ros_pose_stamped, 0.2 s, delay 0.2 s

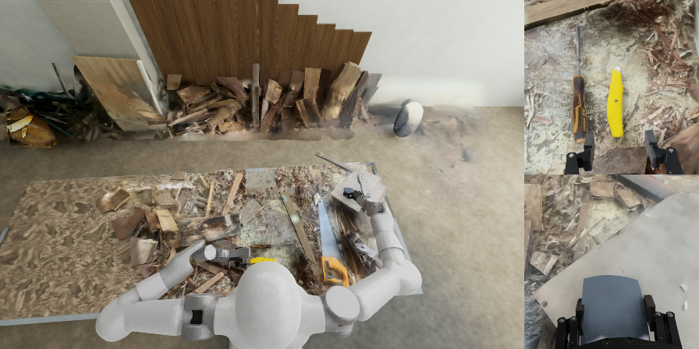R 581 -516 114, 65 3 -76, 8 -100 3, 59. L 209 101 179, 3 -64 -77, -100 -5 0, 53. Camera 69 23 1331, 47 0 -88, -1 -100 0
right_pose: {position: {x: 0.5814, y: -0.5161, z: 0.1142}, orientation: {x: 0.938, y: 0.044, z: 0.345, w: 0.001}}
right_gripper: {position: 0.0591}
left_pose: {position: {x: 0.2089, y: 0.1005, z: 0.1792}, orientation: {x: 0.681, y: -0.647, z: 0.248, w: 0.236}}
left_gripper: {position: 0.0529}

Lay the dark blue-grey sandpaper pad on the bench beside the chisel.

right_pose: {position: {x: 0.5764, y: -0.5133, z: 0.1184}, orientation: {x: 0.937, y: 0.041, z: 0.347, w: 0.003}}
right_gripper: {position: 0.0183}
left_gripper: {position: 0.0536}
